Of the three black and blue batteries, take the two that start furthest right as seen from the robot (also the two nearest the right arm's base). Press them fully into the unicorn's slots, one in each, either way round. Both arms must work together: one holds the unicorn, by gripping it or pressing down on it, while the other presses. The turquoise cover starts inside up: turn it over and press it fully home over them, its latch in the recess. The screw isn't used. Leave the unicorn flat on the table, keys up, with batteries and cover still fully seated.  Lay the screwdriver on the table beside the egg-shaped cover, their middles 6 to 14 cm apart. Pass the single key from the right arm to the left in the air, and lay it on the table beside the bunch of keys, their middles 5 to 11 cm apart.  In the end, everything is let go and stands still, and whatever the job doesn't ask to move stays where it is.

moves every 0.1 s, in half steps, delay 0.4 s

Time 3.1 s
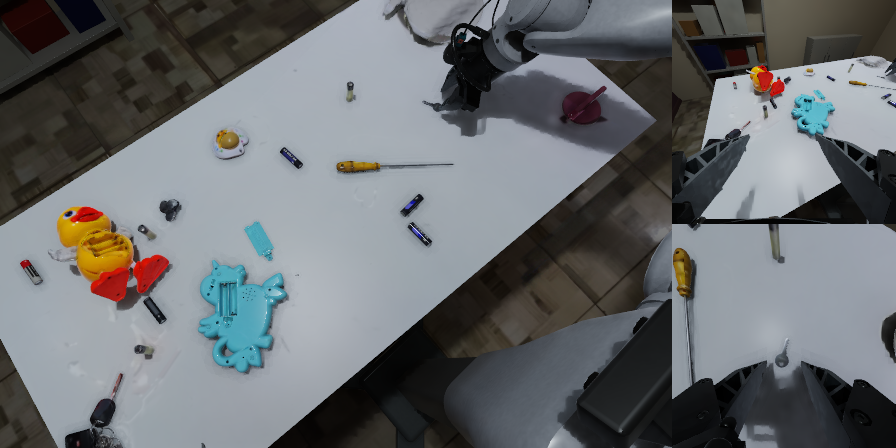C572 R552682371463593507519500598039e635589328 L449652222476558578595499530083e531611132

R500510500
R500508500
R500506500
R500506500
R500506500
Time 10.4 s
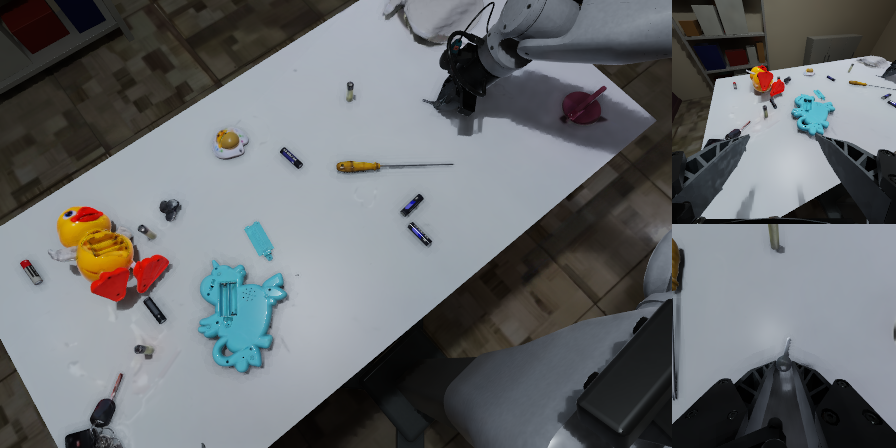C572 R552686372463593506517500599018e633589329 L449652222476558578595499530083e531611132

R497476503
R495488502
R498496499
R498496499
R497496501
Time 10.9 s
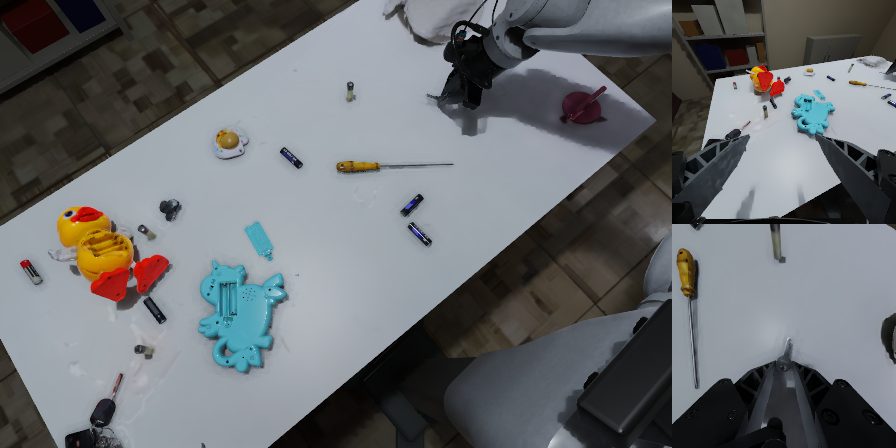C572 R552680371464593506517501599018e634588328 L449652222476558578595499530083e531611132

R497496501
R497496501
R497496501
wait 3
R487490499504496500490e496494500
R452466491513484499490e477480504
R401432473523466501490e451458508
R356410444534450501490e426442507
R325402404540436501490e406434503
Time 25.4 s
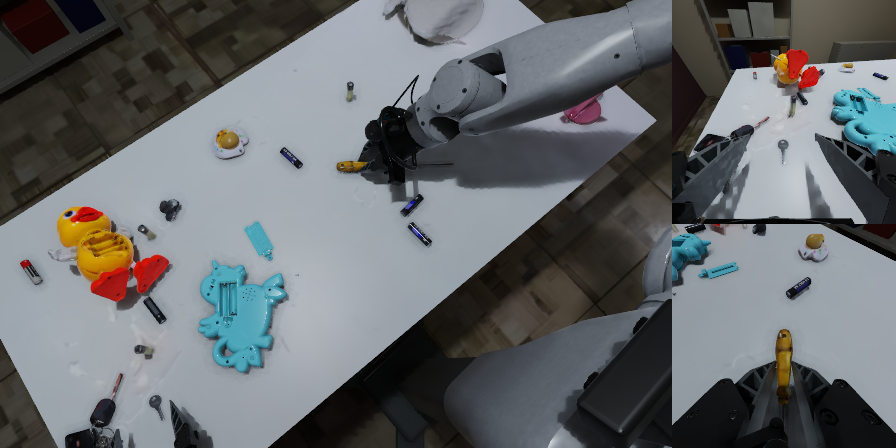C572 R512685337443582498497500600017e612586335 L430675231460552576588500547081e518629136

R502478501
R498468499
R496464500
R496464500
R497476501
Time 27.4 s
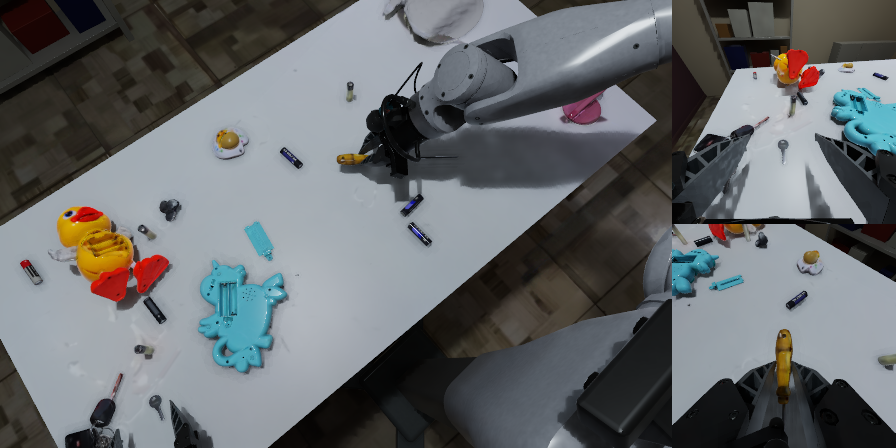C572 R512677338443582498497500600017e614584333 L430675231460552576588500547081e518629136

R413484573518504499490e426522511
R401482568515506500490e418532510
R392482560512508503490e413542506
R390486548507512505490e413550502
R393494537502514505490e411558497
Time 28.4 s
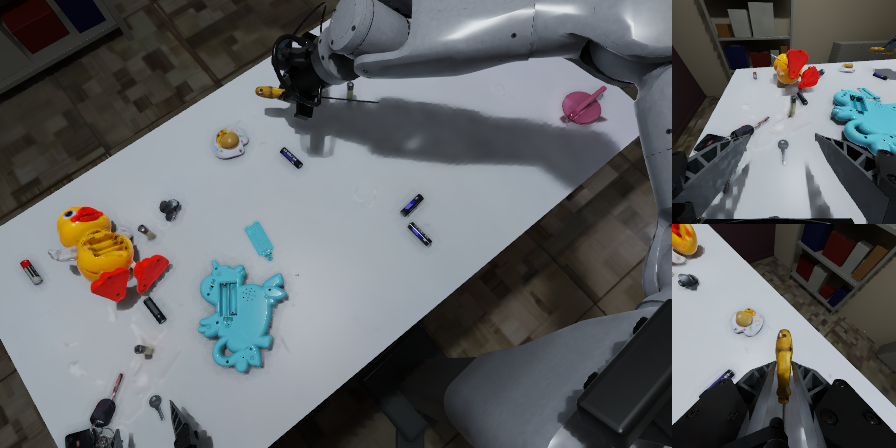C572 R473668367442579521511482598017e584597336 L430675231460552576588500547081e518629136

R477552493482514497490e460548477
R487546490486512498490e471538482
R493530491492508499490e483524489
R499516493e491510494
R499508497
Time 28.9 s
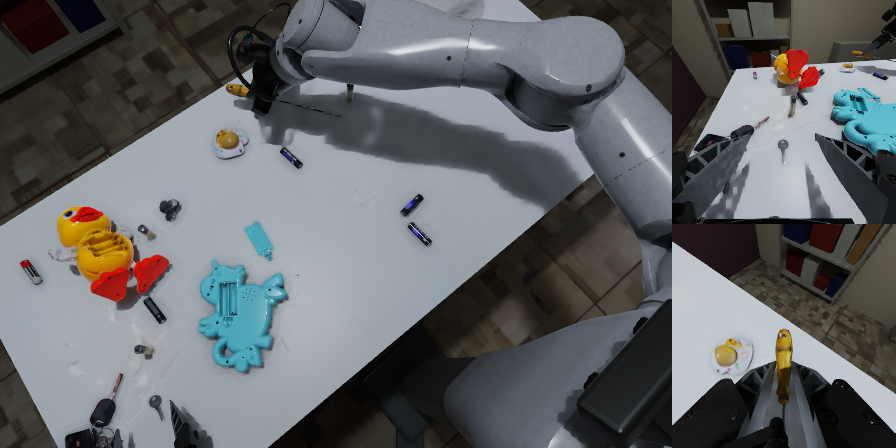C572 R460673370444580521526493596017e570611332 L430675231460552576588500547081e518629136

R498506499
R499504497
R499504497
R499504497
R501504498
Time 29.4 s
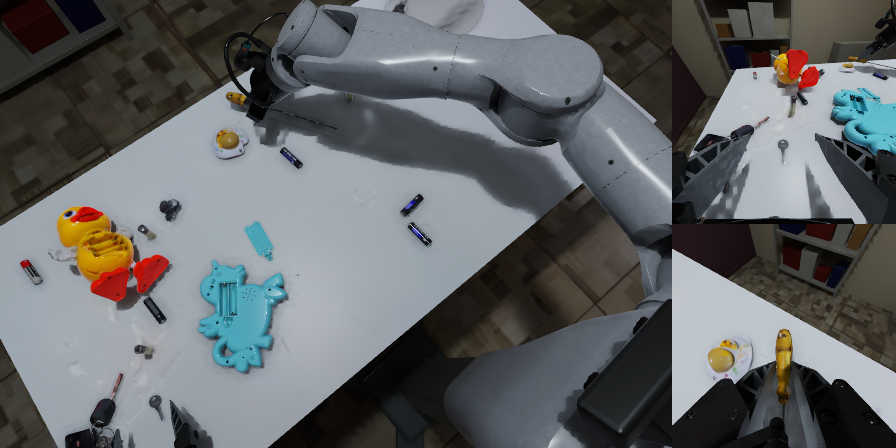C572 R458679369445582518532500595017e566616329 L430675231460552576588500547081e518629136

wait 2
R500510500
R500520500
R500522500
R500518500
R500514500
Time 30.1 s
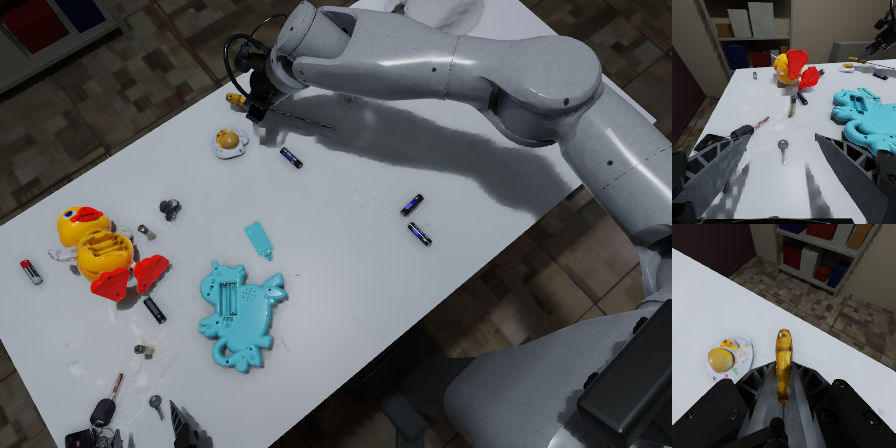C572 R458680369445582518531500595017e566616329 L430675231460552576588500547081e518629136

R500512500
R500506500500498500517
R500502500500498500517
R502500501500500500511
hold
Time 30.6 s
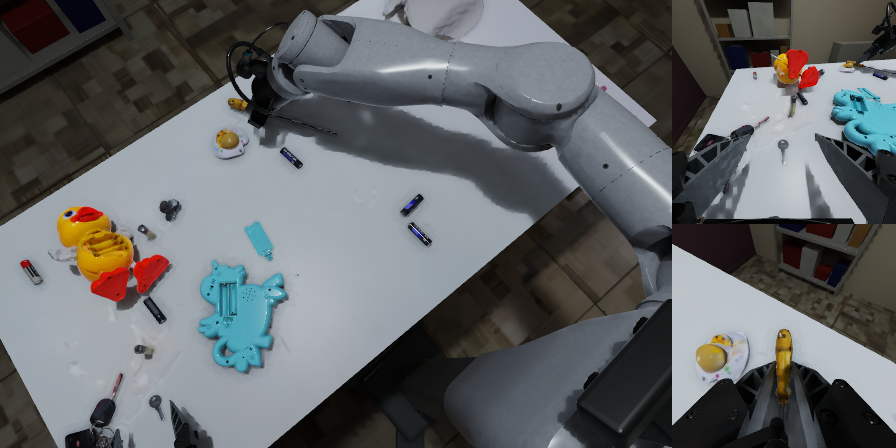C572 R458684369445582518531500595017e565618328 L430675231460552576588500547081e518629136

Re498490499
Re498490499
R500484504
R499474502
R499468502
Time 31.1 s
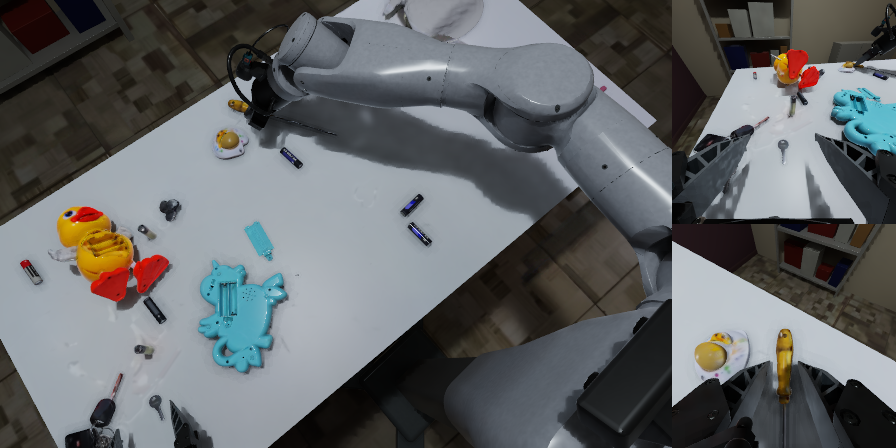C572 R458685368445582517531500595033e565618328 L430675231460552576588500547081e518629136

R499468502
R500468500
R500468500
R500472500
R500472500e499470502
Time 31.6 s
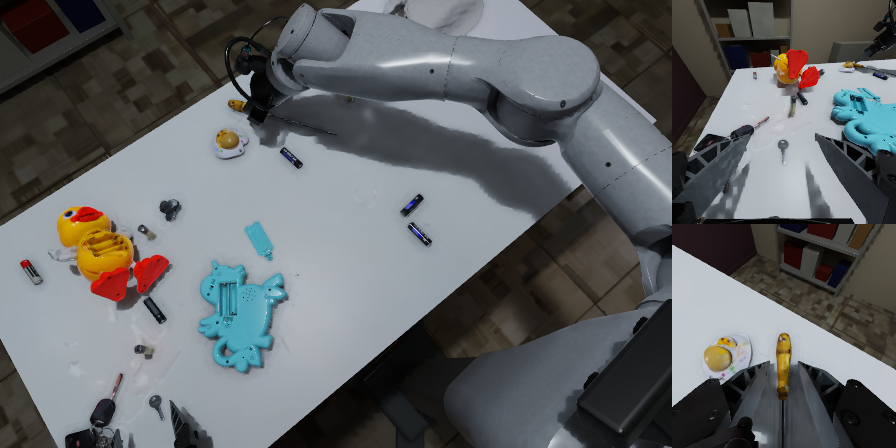C572 R458681369446582518531500595033e565615329 L430675231460552576588500547081e518629136

R500472500e500466500
R500466504
R500468500
R500470500
R501470503
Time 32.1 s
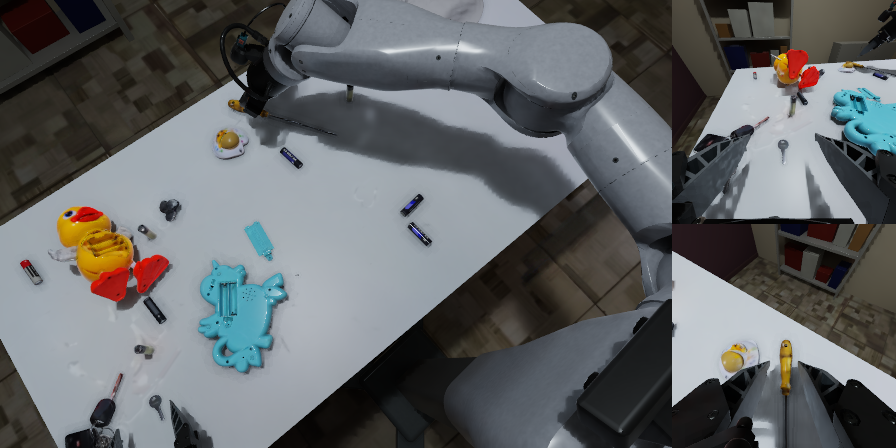C572 R458674368445582517531501595033e566611330 L430675231460552576588500547081e518629136

R500472500
R500484500e499478497
R500496500e499484497
hold
hold
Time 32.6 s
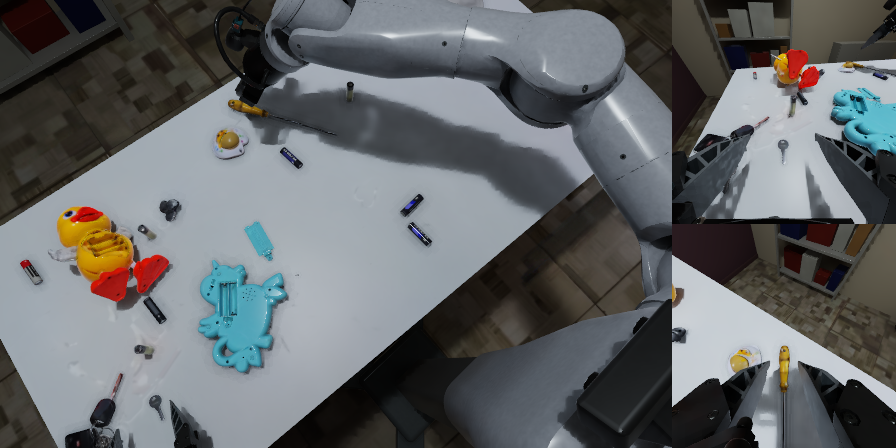C572 R458666369445582518531500595033e566606330 L430675231460552576588500547081e518629136

hold
hold
hold
hold
hold
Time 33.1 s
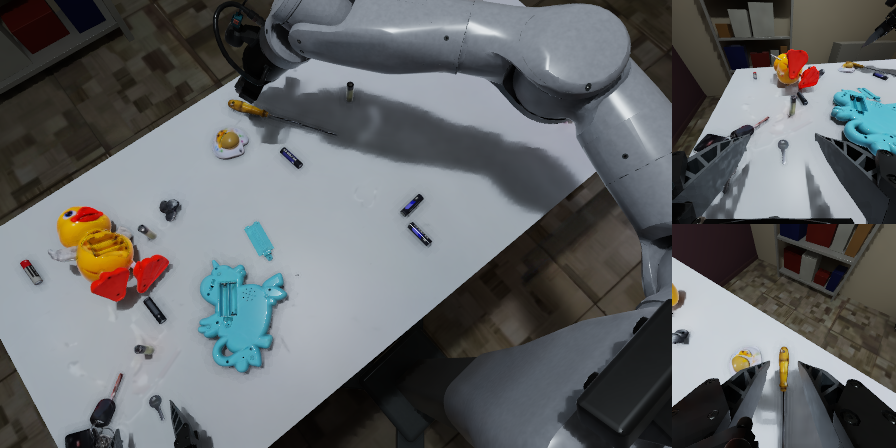C572 R458665369445582518531500595033e567604330 L430675231460552576588500547081e518629136

R498496499502498501500e500498500
R490486494507492503500e504492501
R479476487514482508500e507486503
R473466476522472511500e513480505
R472458463527464513500e519474507
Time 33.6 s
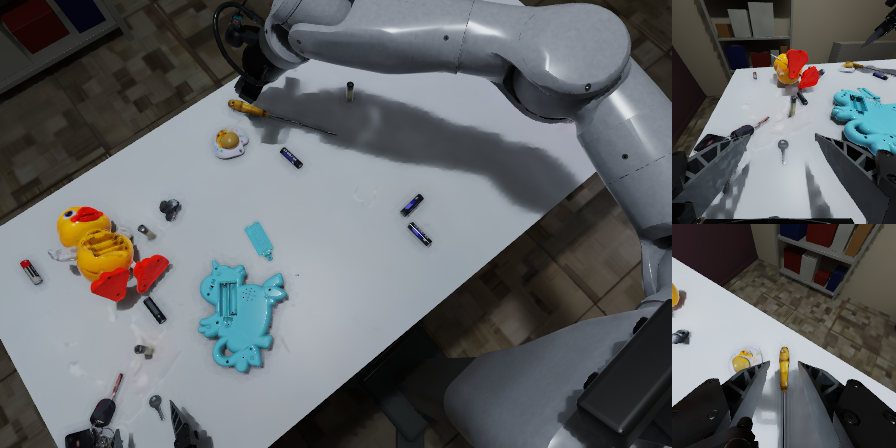C572 R458665369445582518531500595033e567603330 L430675231460552576588500547081e518629136

R472454441531452515500e523470507
R480460421534442512500e526466506
R495472399533432509500e527462507
R517486377533422505500e530460506
R547506366534418496500e533460505
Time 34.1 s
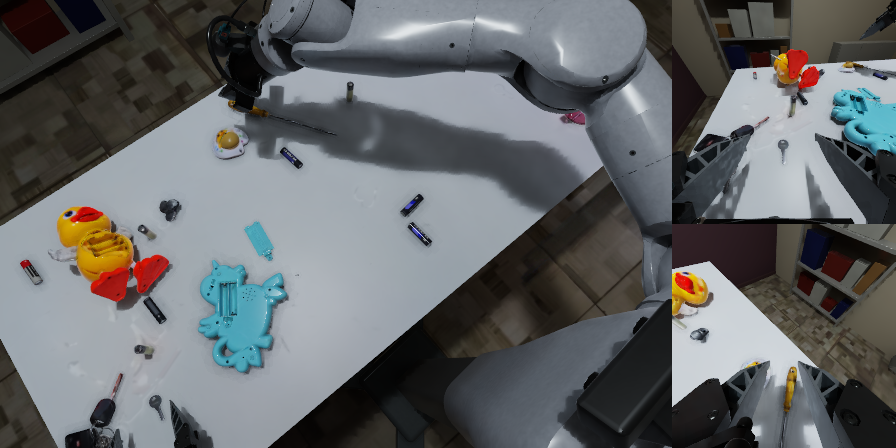C572 R451656361433572516507484598033e569599330 L430675231460552576588500547081e518629136

R580526360534412490500e535458503
R615544365533408483500e538460502
R646558384533408477500e539462500
R668564408530410473500e539462499
R683564436530414469500e538466498
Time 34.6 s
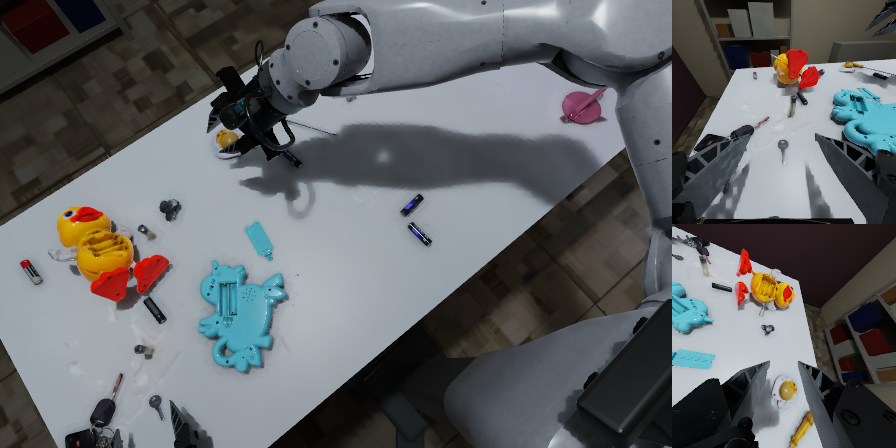C572 R455653329429569486444456570033e575590331 L430675231460552576588500547081e518629136

R686558465531420467500e536470497
R678546487528426468500e534472496
R663534507525434469500e530476495
R639522519522444472500e527480496
R609512524517456479500e523486496
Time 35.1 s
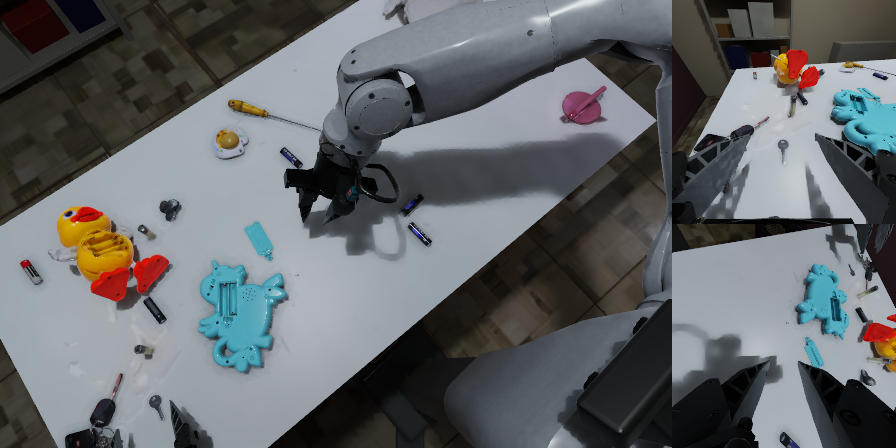C572 R491668305467587465407463496033e583581331 L430675231460552576588500547081e518629136

R575506522512468486500e518490499
R544502513508482490500e512494498
R517500505503494497500e504498500
R504500501
hold
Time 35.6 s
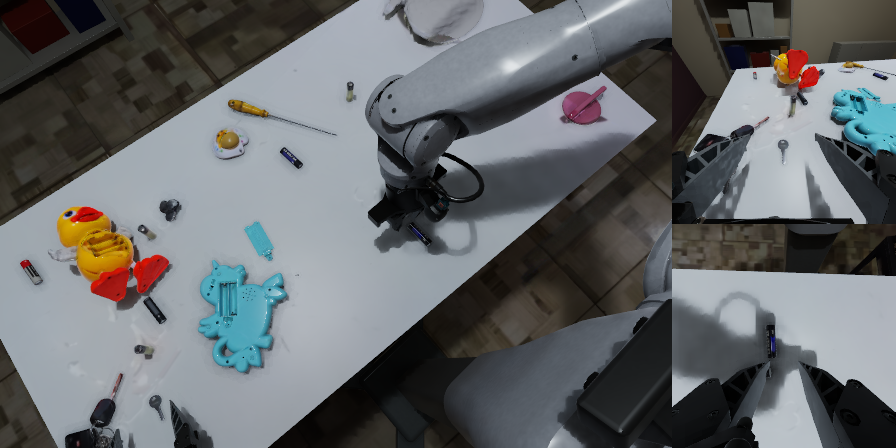C572 R533677307511597480422496437033e590575330 L430675231460552576588500547081e518629136

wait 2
R496510499
R492520499500502500500
R494526500501502498495
R496528500501502498495
R498524499
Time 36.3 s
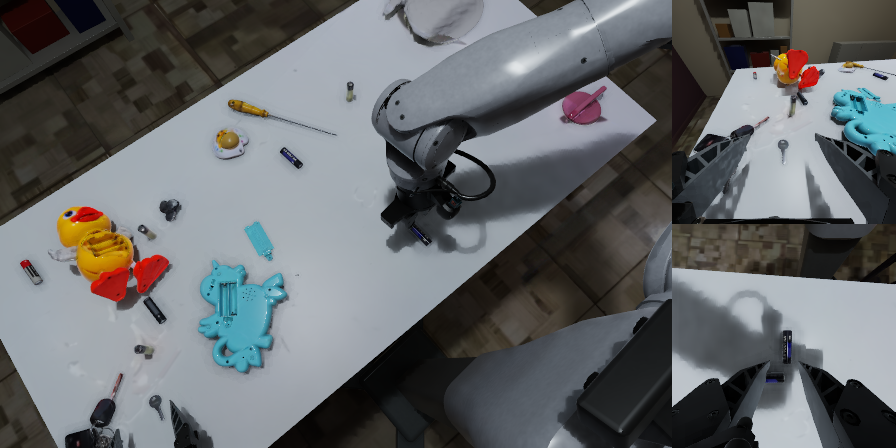C572 R536677308515597483426500433033e591575330 L430675231460552576588500547081e518629136

R500518500
R498516499
R498514499
R500508500498500499471
R500504500500500500471
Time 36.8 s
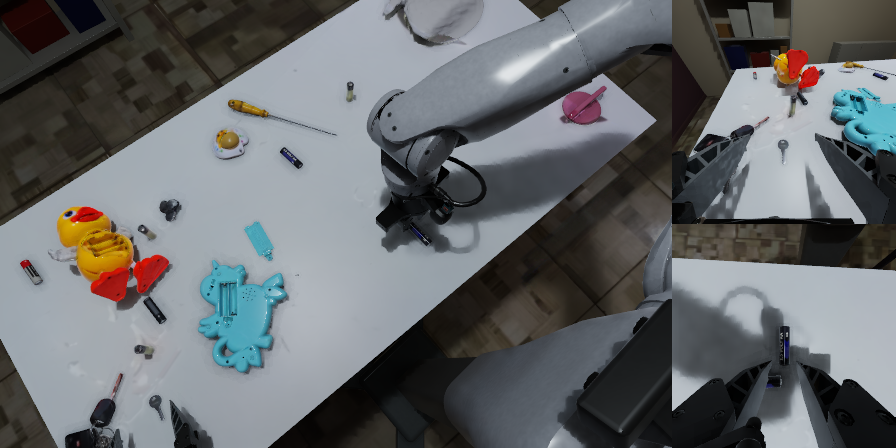C572 R535683308515598483425500434028e589577331 L430675231460552576588500547081e518629136

R500502500500500500486
R500502500500500500487
R500502500500500500487
hold
R500490500
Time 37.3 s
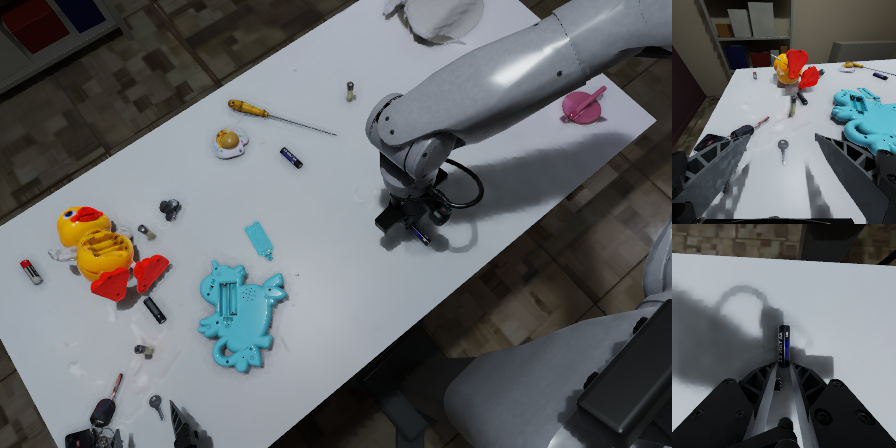C572 R535685308515597483425500434013e588578331 L430675231460552576588500547081e518629136

R500478500
R498470499
R498468499
R498466499
R497466501
R497466501
R498474499
R498486499
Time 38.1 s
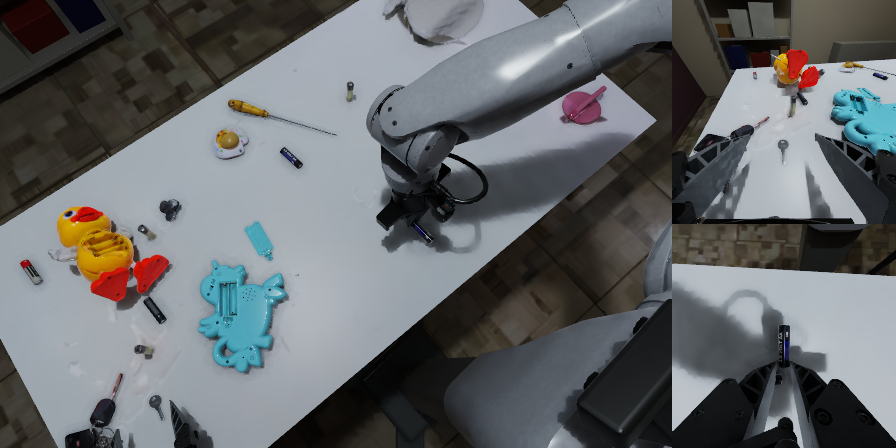C572 R535679308515597483425500434013e589576330 L430675231460552576588500547081e518629136

R500494500
R501496498
R501496498
hold
hold
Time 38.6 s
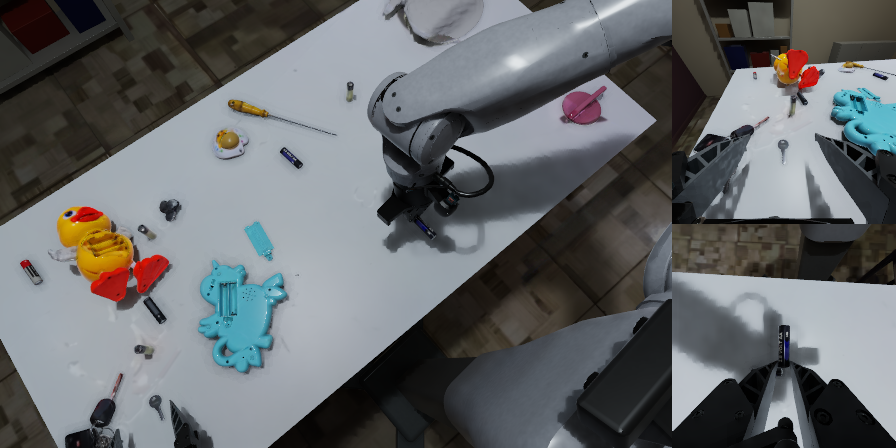C572 R535674308515597483425500434013e591573329 L430675231460552576588500547081e518629136

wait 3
L531496525492512499500e486482497
L609494578474540494500e453442494
L684500611463564490500e423416499
L674508587470556490500e431432507
L587508535485526494500e465468506
L519504506496506499500
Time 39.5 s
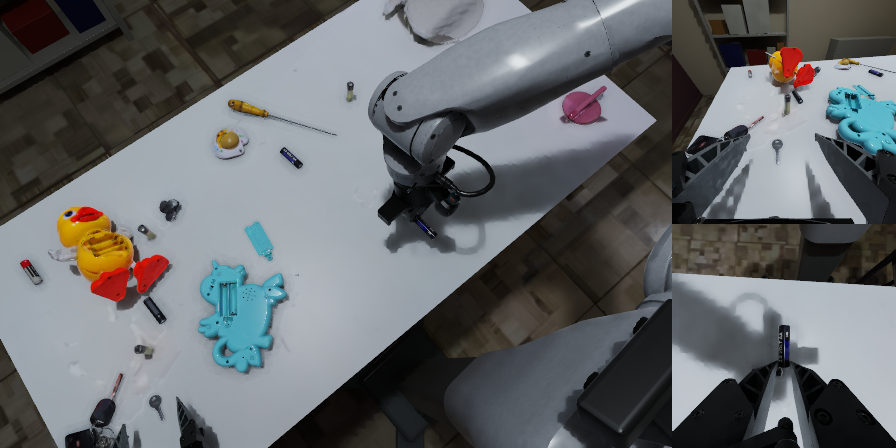C572 R535674308515597483425500434013e591573329 L432675232462554575589500545081e517628136

hold
hold
hold
L500512500
L503524499
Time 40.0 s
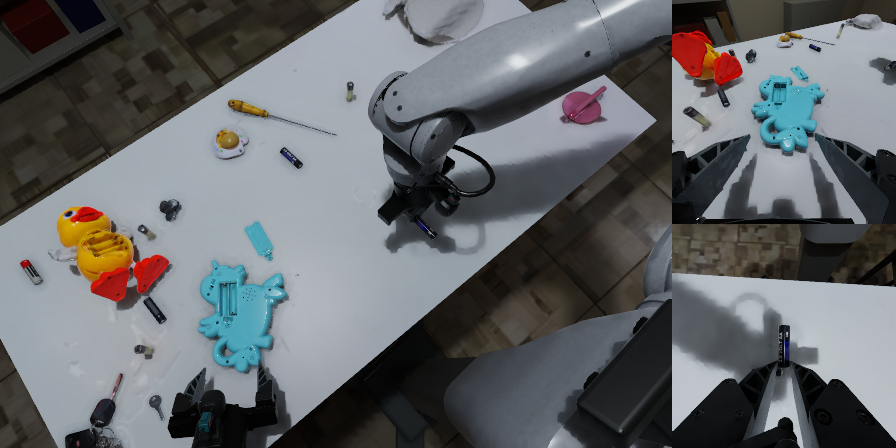C572 R535674308515597483425500434013e591573329 L461676248491569571599500513081e505616136

L504528501
L502526505
L500522511
L498518514
L499516519
L499516519
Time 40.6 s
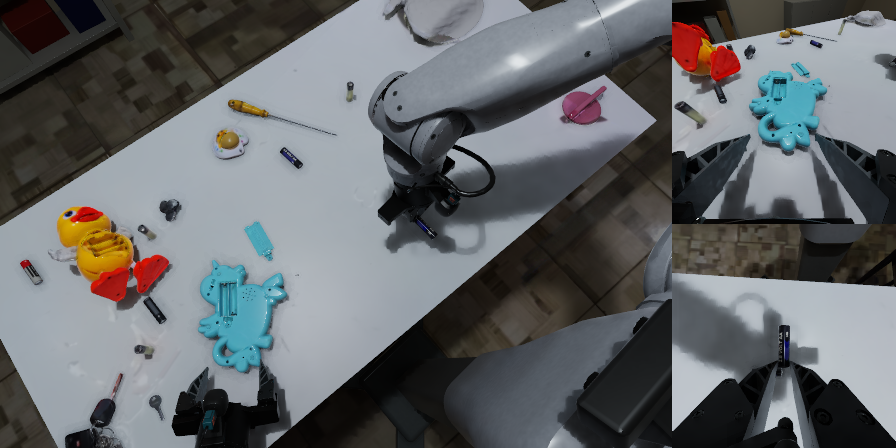C572 R535674308515597483425500434013e591573329 L461679248490569571599500513081e504615137

L500510511
L500508511
L499510513
L499510513
L500506506500502500460
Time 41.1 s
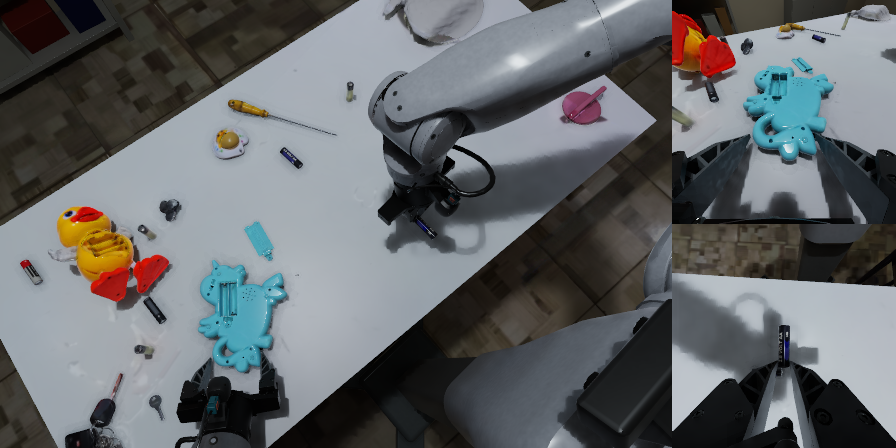C572 R535674308515597483425500434013e591573329 L461684252491570571599500513081e498616139

L499502502500502500460
L500500500500500500460
L500500500500500500460
L500500500500500500460
L500488500
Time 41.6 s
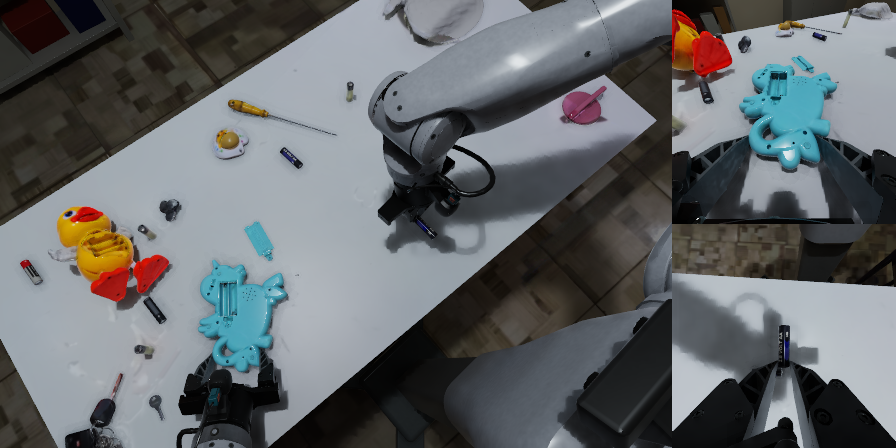C572 R535674308515597483425500434013e591573329 L460686254491570571599500513076e496616140

L500476500
L499466504
L499466504
L499466502
L499478502
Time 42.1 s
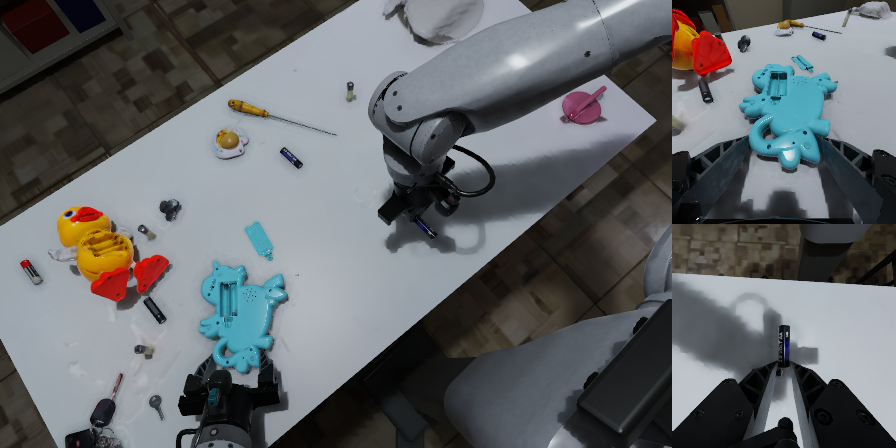C572 R535674308515597483425500434013e591573329 L461685254491570571599500513076e496616140

L499488504
L499496502
L499496502
L499496502
L499496502
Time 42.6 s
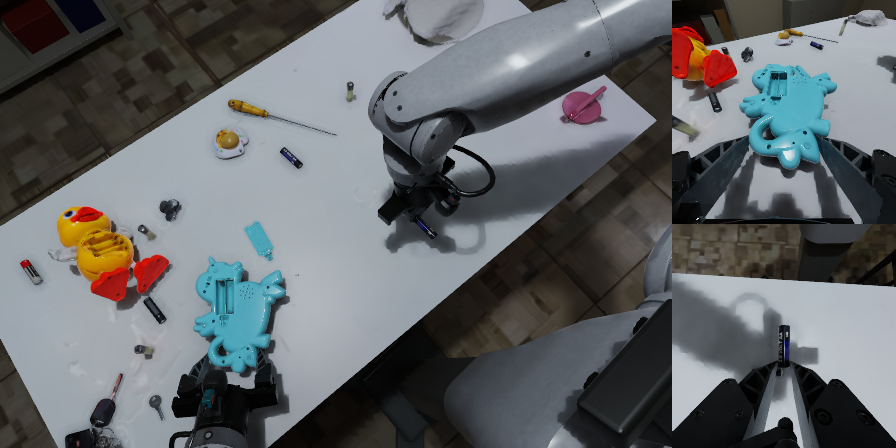C572 R535674308515597483425500434013e591573329 L461679254491570571599500513076e498616139

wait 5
L502500505e495500502
L506498522502506501490e477496510
L515498543503514499490e452492524
L521502560501520498490e430488539
L528502576501524498490e416484554
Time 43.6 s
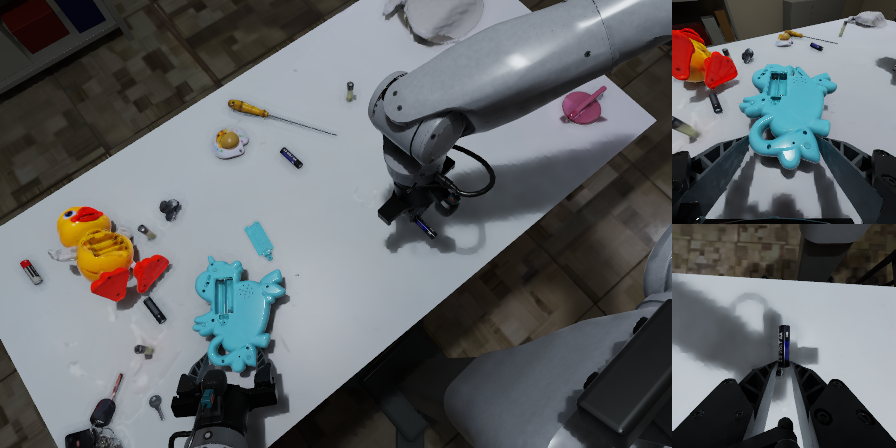C572 R535674308515597483425500434013e591573329 L460678254491570571599500513076e497616140

L538500588503528499490e407478570
L549502593502530501490e407474586
L557506594498532499490e411470598
L564508593498532499490e417468609
L567508590497530501490e430464616
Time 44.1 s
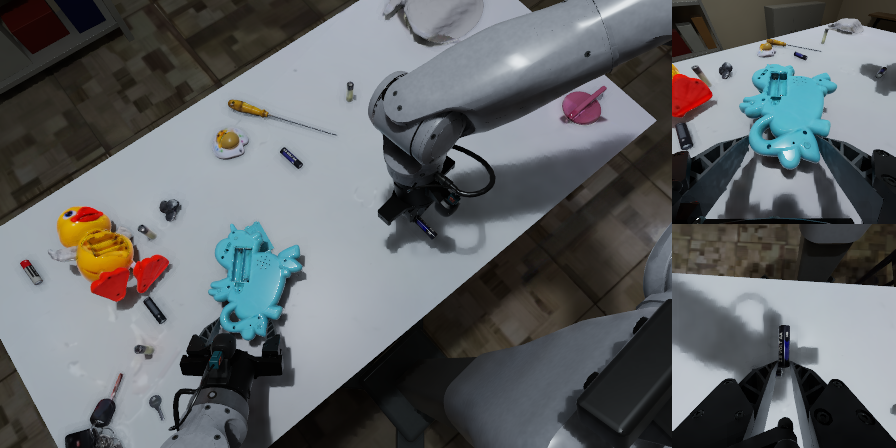C572 R535674308515597483425500434013e591573329 L465677269503567574600498498076e483613149

L565508580496528505490e444460618
L563510573496526505490e459464613
L559514558496522505490e472470601
L550512548498518506490e483474586
L540510533497514503490e491480565
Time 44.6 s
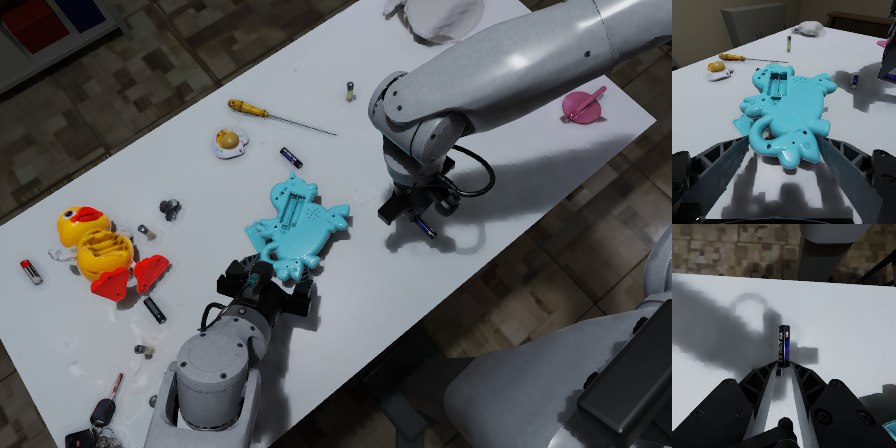C572 R535674308515597483425500434013e591573329 L481677292522567571596498472076e463606173

L522508520497508503490e496488542
L508506507e500496517
hold
hold
hold
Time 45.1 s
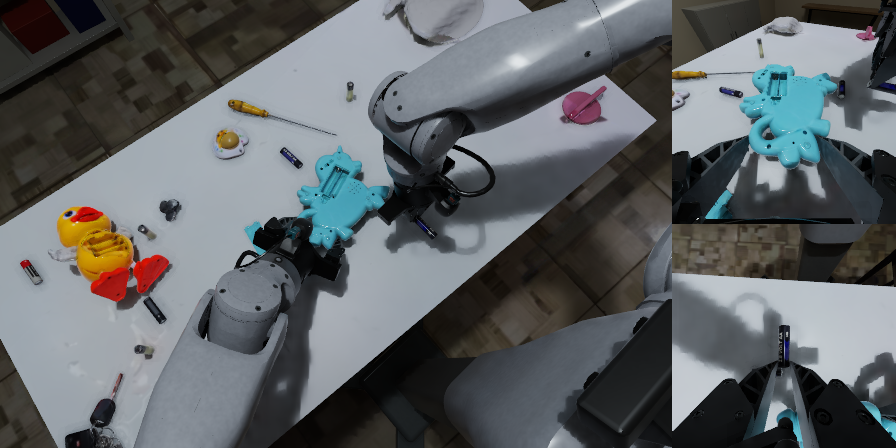C572 R535674308515597483425500434013e591573329 L494679305531569565590499457076e457599195

hold
L498508499
L498512499
L500512500
L501512498
L501510498
L500510500
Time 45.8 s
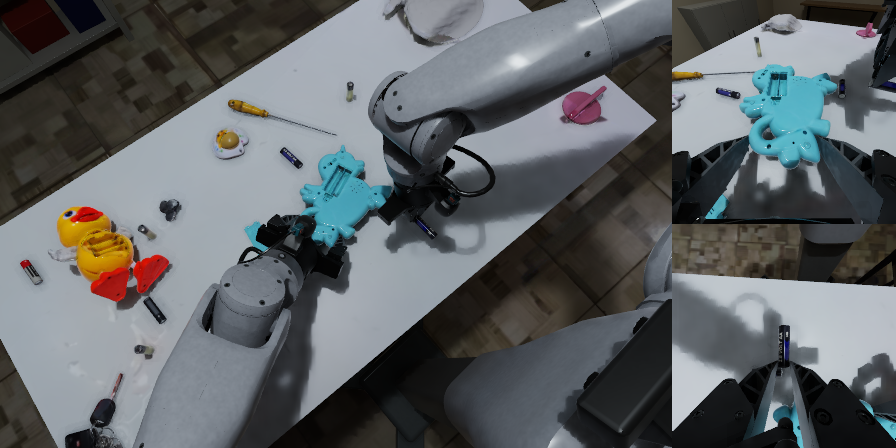C572 R535674308515597483425500434013e591573329 L494680306531570565590500456076e457599197

L500510500
L500508500
L501508498
L500508500
L499510497
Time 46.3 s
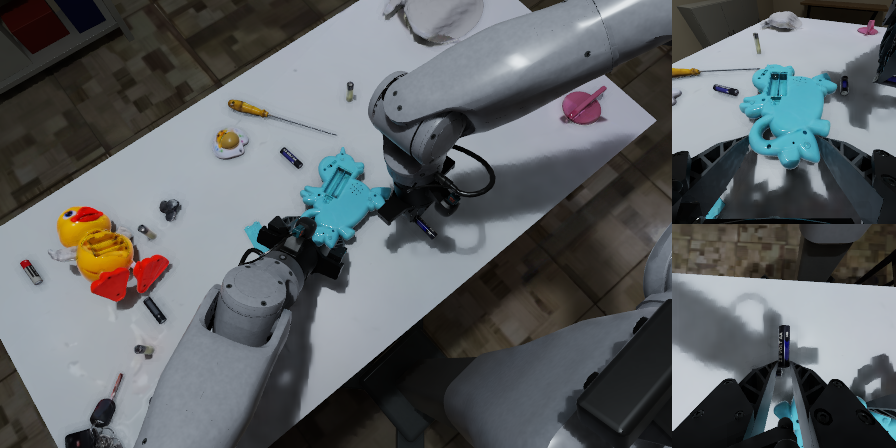C572 R535674308515597483425500434013e592573329 L494682306531570565590500457076e457599198

L498510499
L500510500
L500506500
L501508498
L501508498
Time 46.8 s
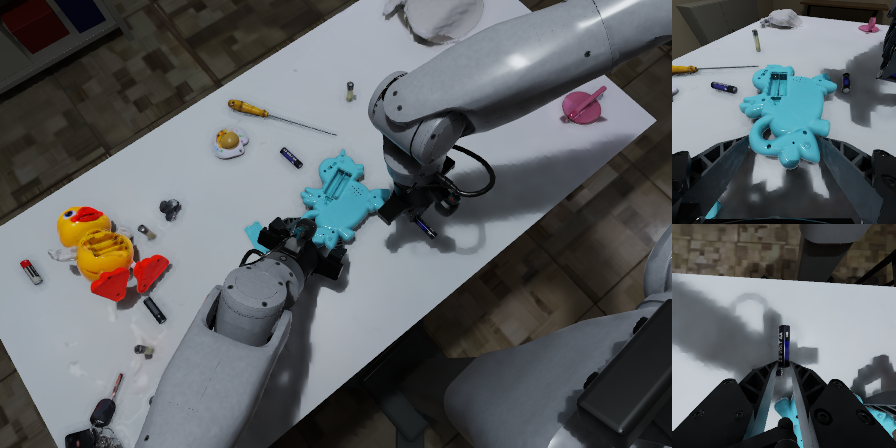C572 R535674308515597483425500434013e592573329 L494684306531570565590500456076e457600198

L501508498
L500504500
hold
L499504497
L499504497
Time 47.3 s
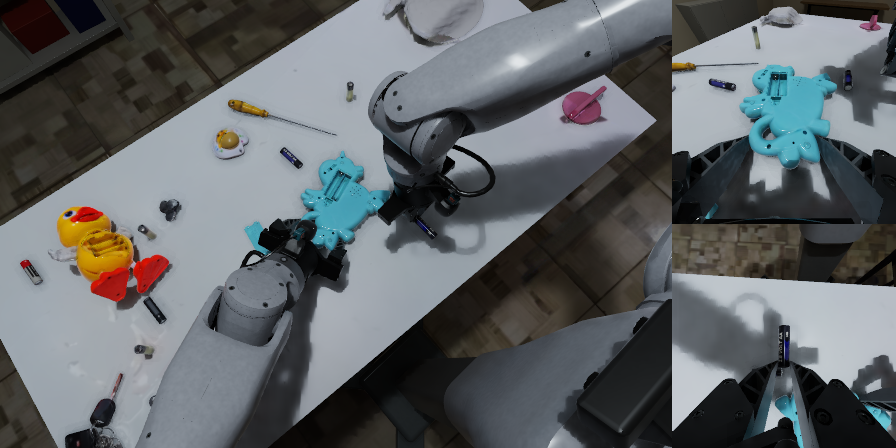C572 R535674308515597483425500434013e591573329 L494685306531570565590500457076e457601199

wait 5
R495500502500504500490e498500499
R485500505502514501490e491496496
R472502510506528500490e480492492
R458502518511540500490e469486485
R449502525513548499490e461484480
R444500533517554500490e454482475
R440498543520560499490e453482472
